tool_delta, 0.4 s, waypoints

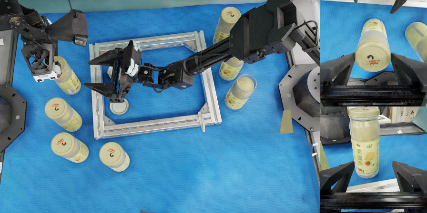R -202 708 340, -100 4 9, 9 1 100, 62. L -277 634 331, 1 100 0, 20 0 -98, 55. Camera 784, -1 95 32, 100 1 0

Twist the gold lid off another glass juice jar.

R518494503502504500501 L498498503499499498485
